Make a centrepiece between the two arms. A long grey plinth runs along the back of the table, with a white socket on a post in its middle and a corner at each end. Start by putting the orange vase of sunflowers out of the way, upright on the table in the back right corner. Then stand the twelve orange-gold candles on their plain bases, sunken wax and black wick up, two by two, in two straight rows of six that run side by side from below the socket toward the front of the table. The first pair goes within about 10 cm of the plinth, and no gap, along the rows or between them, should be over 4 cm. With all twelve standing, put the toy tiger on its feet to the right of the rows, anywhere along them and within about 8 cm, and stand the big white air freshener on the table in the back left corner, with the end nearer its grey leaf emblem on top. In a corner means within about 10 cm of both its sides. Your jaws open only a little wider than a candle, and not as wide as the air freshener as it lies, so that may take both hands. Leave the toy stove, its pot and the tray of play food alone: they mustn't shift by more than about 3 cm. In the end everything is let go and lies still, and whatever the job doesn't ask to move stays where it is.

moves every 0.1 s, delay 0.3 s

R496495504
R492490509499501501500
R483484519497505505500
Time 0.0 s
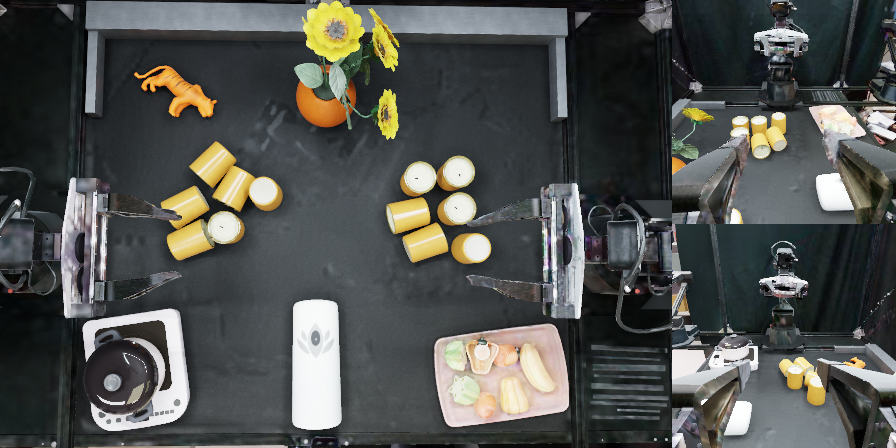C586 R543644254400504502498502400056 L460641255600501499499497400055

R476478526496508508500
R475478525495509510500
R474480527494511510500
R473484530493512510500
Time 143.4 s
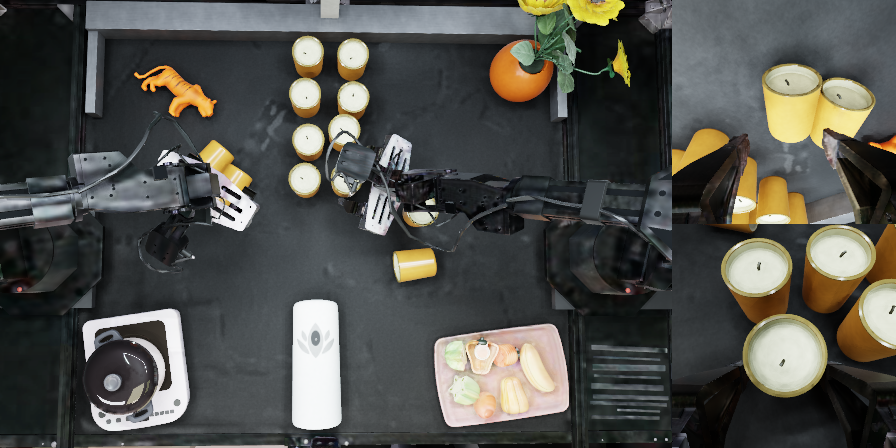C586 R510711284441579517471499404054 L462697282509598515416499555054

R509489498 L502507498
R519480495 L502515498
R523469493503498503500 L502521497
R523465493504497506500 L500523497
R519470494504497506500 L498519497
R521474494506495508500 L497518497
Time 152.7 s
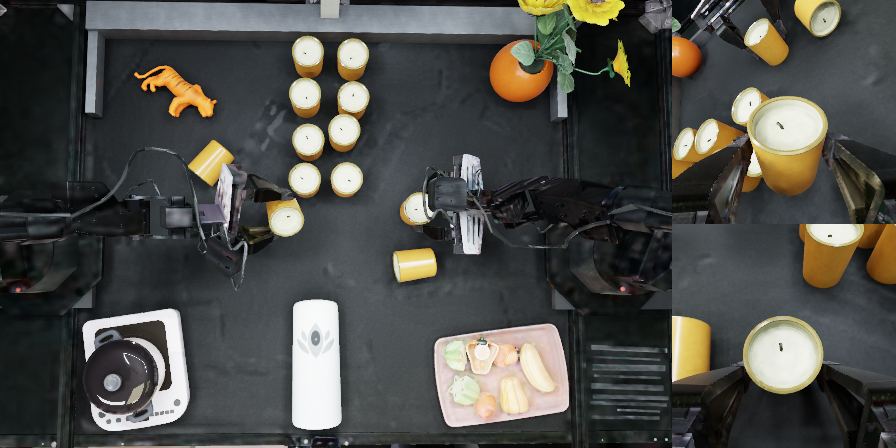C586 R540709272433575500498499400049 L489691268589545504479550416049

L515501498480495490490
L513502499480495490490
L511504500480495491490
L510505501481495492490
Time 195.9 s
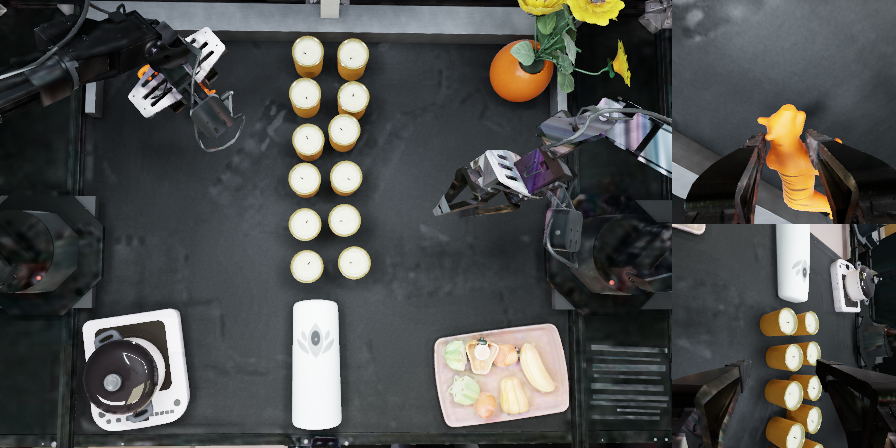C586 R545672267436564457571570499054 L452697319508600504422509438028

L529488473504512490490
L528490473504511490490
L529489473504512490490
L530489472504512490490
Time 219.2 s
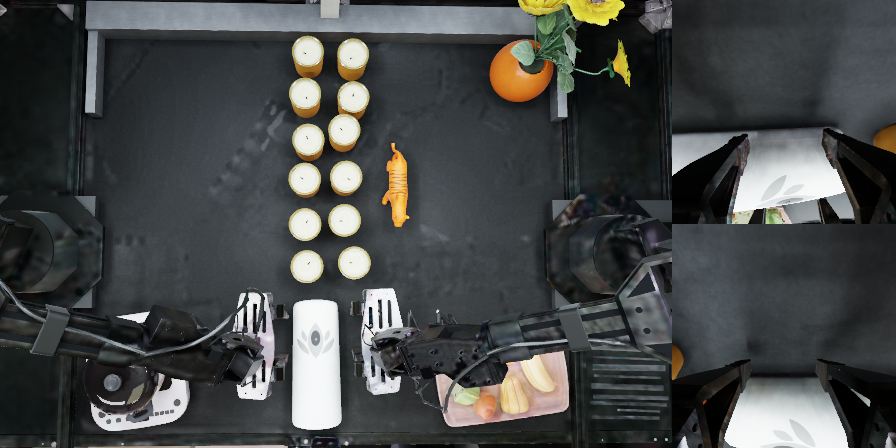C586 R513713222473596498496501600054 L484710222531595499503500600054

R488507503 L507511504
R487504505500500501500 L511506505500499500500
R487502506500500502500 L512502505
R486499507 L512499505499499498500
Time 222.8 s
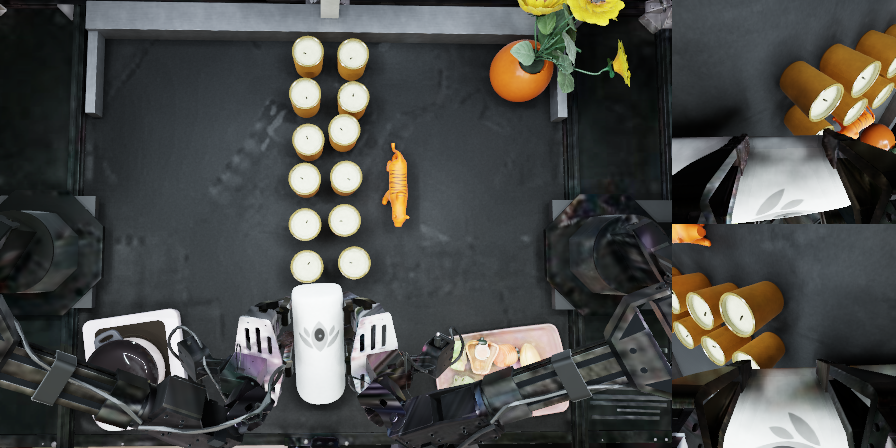C586 R509692235475579556496441581054 L487689234529578556502441581054

R486471506525495504500 L513476512526503496500
R486473495525495504500 L512478501526503497500
R487476483525495503500 L511480488526503497500
R487477475525495503500 L511483481525502497500
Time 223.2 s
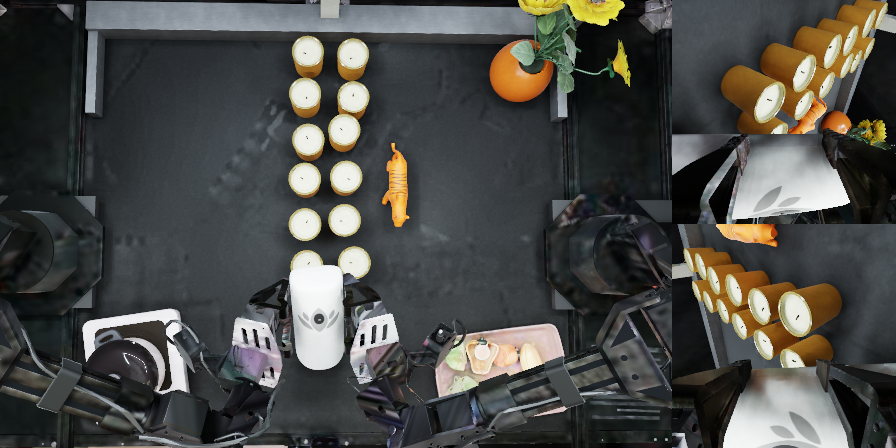C586 R509686243476561576496421562054 L487683241529560575502421562054

R488481472524496502500 L510486479525502498500
R489483472524496502500 L510488479525502498500
R489487474522496501500 L510491481523502499500
R490489477519496500500 L510492485520502499500
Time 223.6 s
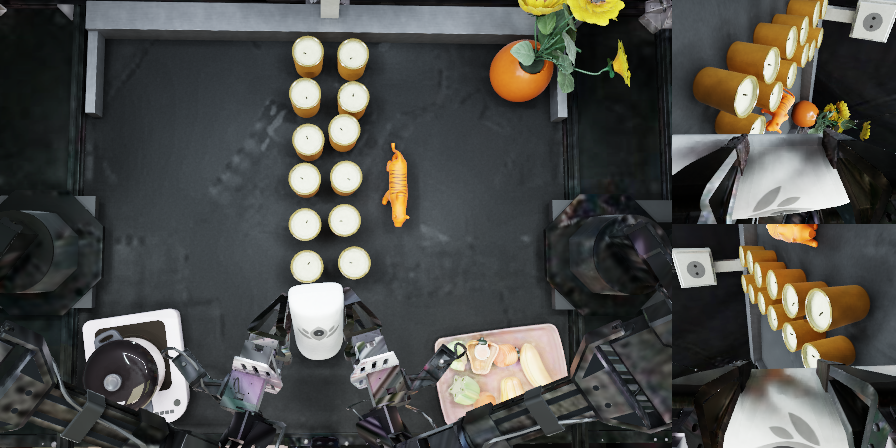C586 R509681237475537589495407538055 L487679234529537588502408538054

R490491483514496500500 L510494491515502499500
R490493487511496500500 L510495495513501499500
R489494488510496500500 L510496497511501499500
R490494489509497500500 L510496498510501499500
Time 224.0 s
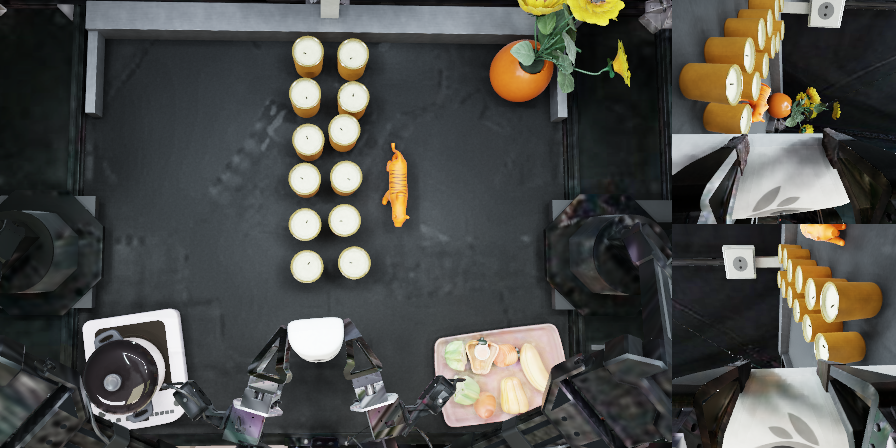C586 R509680229474517595495401517055 L487678226530517594502402517054

R490494491508497499500 L510496500509501499500
R490494493508497499500 L511497501509500500500
R490495494508498499500 L511497500509500500500
R490494493508498499500 L510497500509500499500
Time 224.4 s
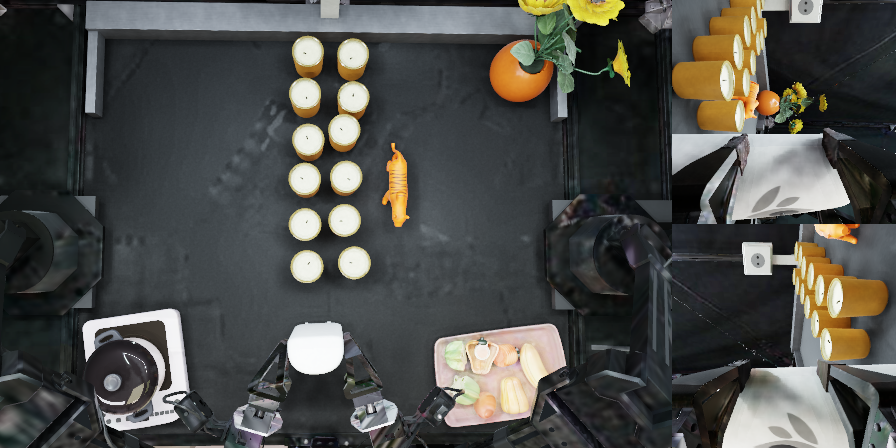C586 R509680225473508596495400507055 L487678222530508595502400507054

R490495497505498499500 L510497502506501499500
R490495500503498499500 L510497504504501500500
R490495502 L510498505
R490494502 L510498504
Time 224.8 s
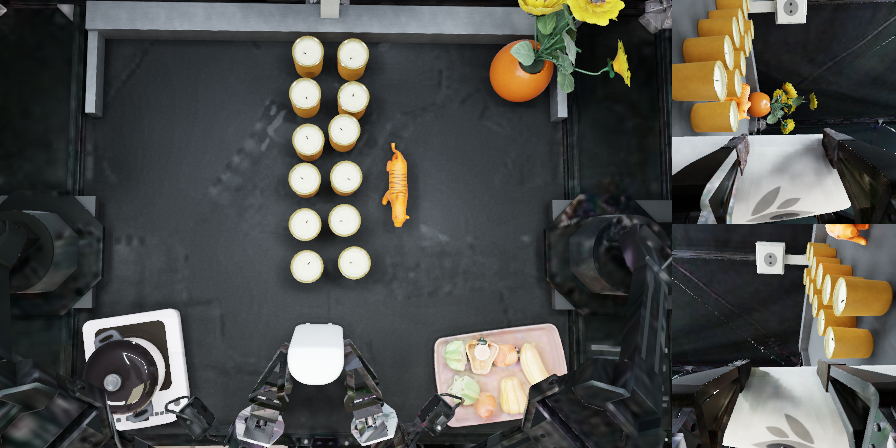C586 R509680222473501596494400500055 L487678221529500596502400500054

R490495502 L509498505
R489495503 L510498504
R489495503 L509498505
R489495503 L510498505
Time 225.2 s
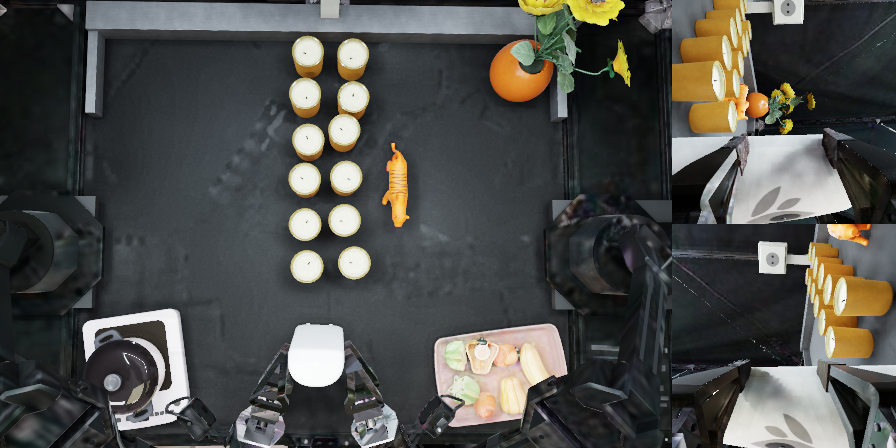C586 R509680222473501596494400499055 L487678220529500596502400500054

R500495504 L499498504
R511494504 L488498504
R524488507 L482496504498502500500
R534479507 L479491502493501500500
R531477505 L482489500492501500500
R530473508 L486491500490501500500
R530470512 L490492501487501499500
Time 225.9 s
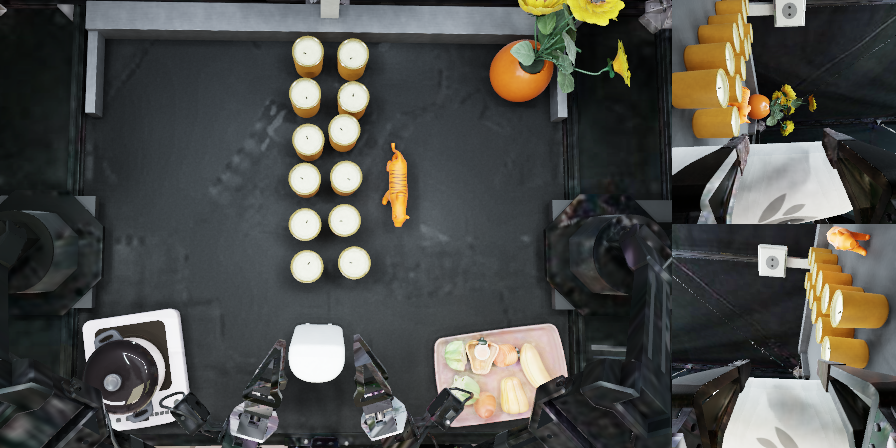C586 R516680224472500596493400498055 L483678222530503595502400503054

R528469514 L492493501487501500500
R529469514 L492492501485501500500
R530468514 L492492501483501500500
R522475511 L494492500487501500500
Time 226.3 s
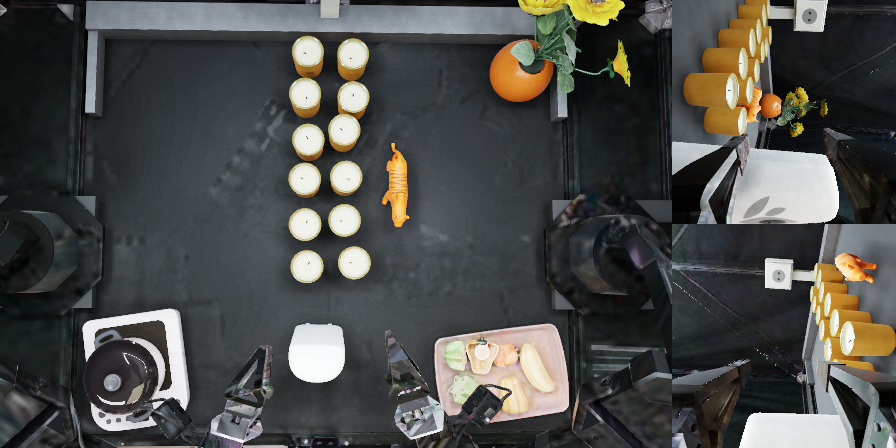C586 R526672227472501596493400499055 L479676221530517594501402518054

R520477510 L494492501486501500500
R522478511 L494492501484501500500
R522477510 L494489502480501499500
R519479509 L494490502479501500500
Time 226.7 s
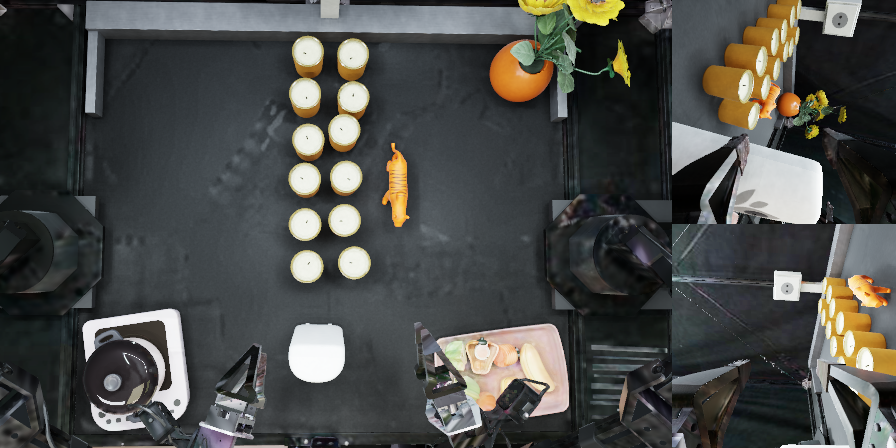C586 R534665231472501596493400499055 L478674221531535589501407536054

R512486506 L495490504479500500500
R506491504 L496491505480500500500
R502494503 L498490504479500500500
R501495502 L499490504479500501500
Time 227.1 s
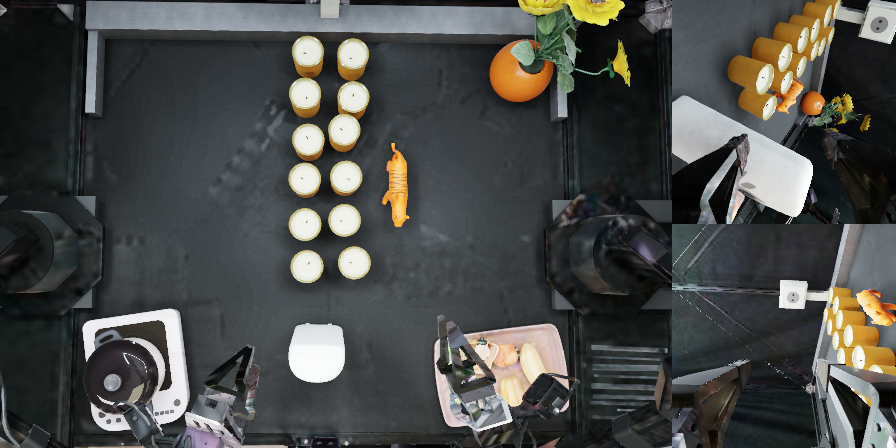C586 R541659233472501596494400499055 L476670220533556576501420560054

R501495501 L501491504480500501500
R500495501 L503493504480501501500
R500495501 L505494503480501501500
R500495501 L507495503479501500500
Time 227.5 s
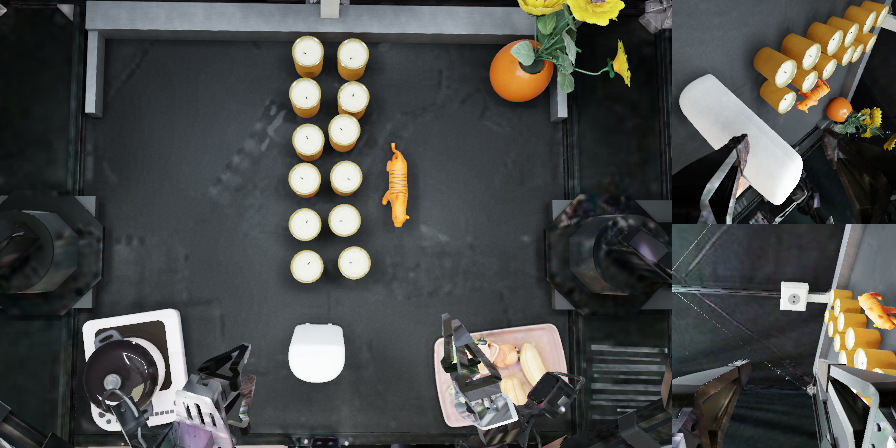C586 R541659233472501596494400499055 L476666220533575558500439579054

R500495501 L508497503479500500500
R500495501 L509498502479500501500
R500496501 L506501502487500501500
R501497501 L505502503488500501500
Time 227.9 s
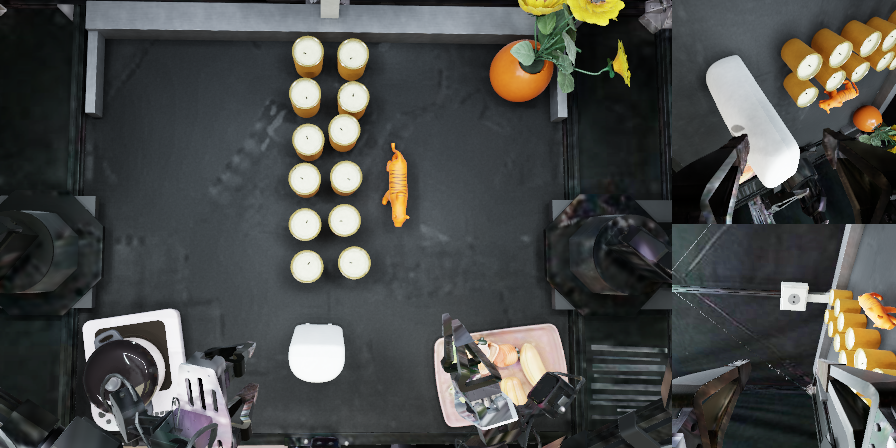C586 R541659233472501596494400499055 L478663220534587536500462592054

L505502501487501501500
L506502503488500501500
L507503503487499501500
L506503502486500501500
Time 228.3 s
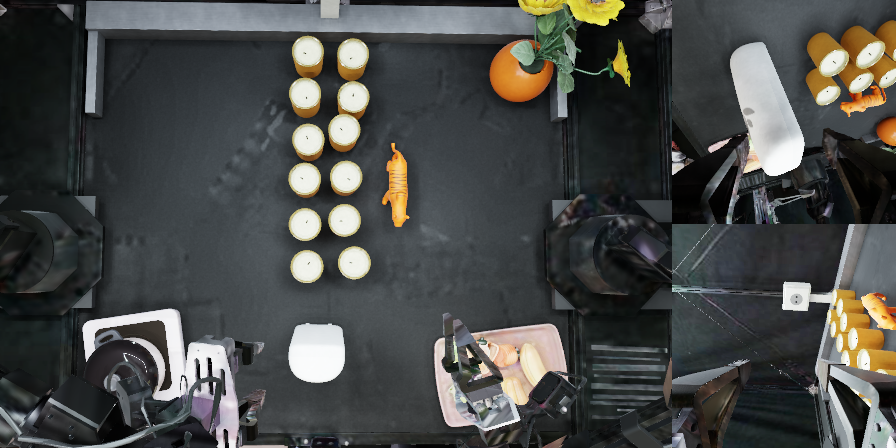C586 R541658234472500596494400498055 L480662219535592518501480598054

L506502502487500501500
L504502503492499500500
L501505502497500501500
L499506503
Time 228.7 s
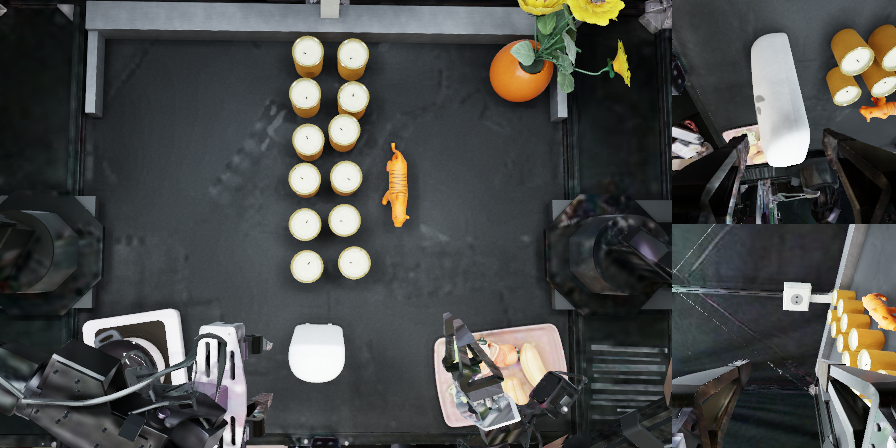C586 R541658234472500596494400498055 L483662219535594503501497600054

L499505503
L499505504
L499505504
L499505504
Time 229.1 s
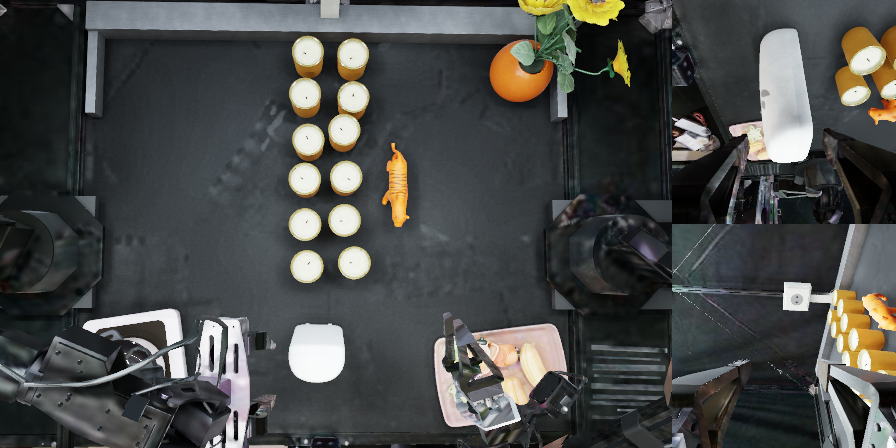C586 R541658234472500596494400498055 L483662219535594500501500600054

L500506504
L507512506
L515515506500502501500
L523519505
L525518503
L521512500
L518509499
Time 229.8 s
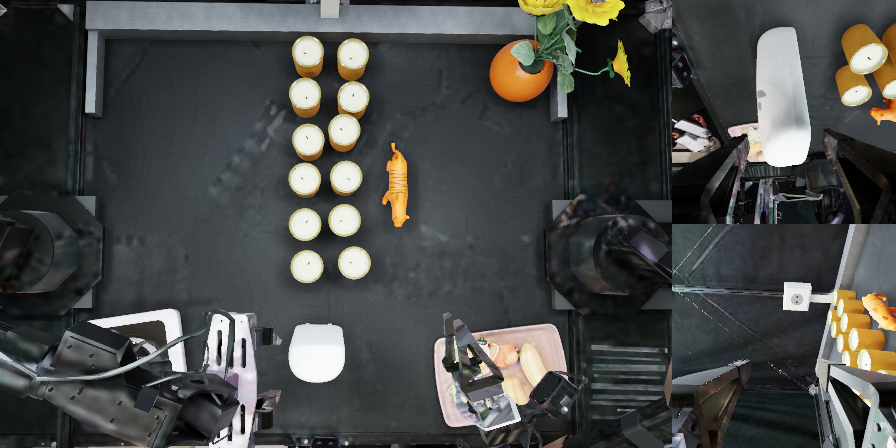C586 R541658234472500596494400498055 L487665221534594499503500600054

L517508500
L516507500
L514507501
L511505501
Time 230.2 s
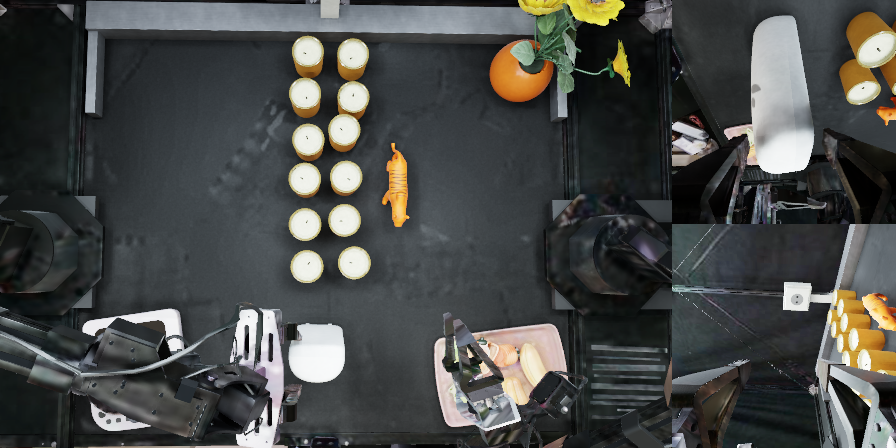C586 R541658234472500596494400498055 L493668220534594499503500600054

L510504501
L511505501
L511506501
L511506502
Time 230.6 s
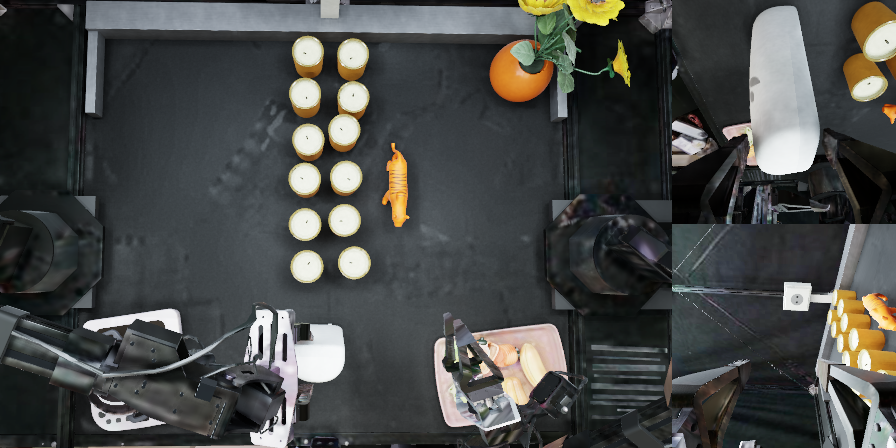C586 R541658234472500596494400498055 L496669220534594499503500600054

L508504502
L506503503
L505502503
L504503502
